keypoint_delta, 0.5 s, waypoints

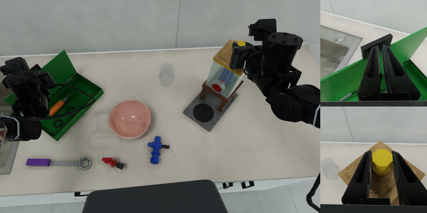R 226 430 423, -9 33 94, 100 1 9, 22. L -399 530 404, -41 28 87, 91 -1 42, 4. Camera 722, 0 88 47, 100 0 0

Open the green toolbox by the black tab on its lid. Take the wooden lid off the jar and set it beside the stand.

R499500500523500501479499497 L481502512494496498502496502
